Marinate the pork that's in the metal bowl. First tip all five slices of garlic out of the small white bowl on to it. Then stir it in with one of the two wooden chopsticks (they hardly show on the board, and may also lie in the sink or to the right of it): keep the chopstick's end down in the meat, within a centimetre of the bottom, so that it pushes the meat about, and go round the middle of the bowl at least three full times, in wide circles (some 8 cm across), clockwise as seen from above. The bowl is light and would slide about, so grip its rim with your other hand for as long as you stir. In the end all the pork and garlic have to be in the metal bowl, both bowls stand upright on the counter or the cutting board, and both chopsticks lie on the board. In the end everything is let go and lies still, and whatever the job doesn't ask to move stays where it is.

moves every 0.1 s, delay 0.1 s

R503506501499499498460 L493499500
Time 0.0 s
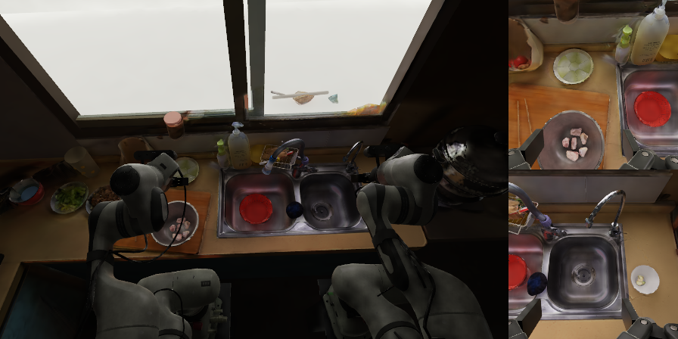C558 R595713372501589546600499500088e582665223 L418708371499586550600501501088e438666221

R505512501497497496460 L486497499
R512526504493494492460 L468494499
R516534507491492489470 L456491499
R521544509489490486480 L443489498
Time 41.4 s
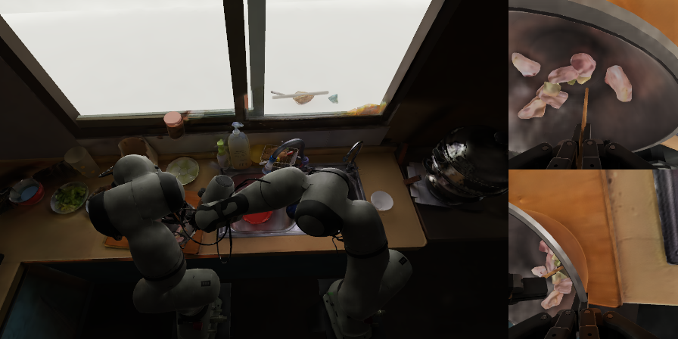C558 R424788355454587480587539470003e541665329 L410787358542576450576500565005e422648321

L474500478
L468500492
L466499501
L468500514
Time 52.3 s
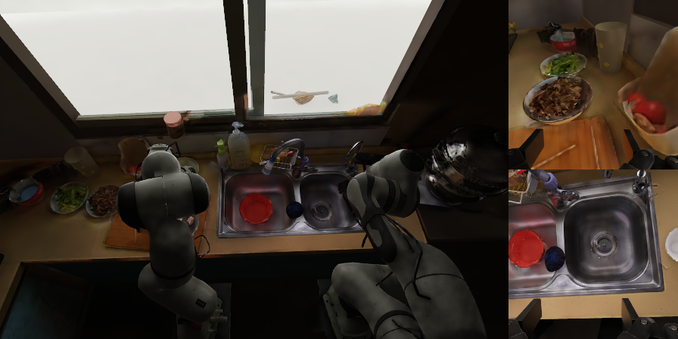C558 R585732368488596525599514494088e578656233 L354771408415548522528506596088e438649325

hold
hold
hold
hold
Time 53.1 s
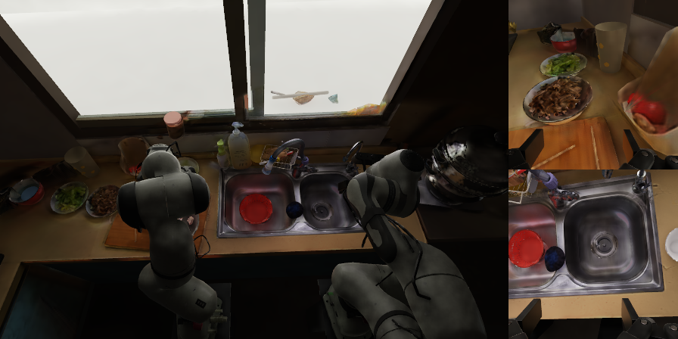C558 R585732368488596525599514494088e578656233 L354771408415548522528506596088e438649325

done
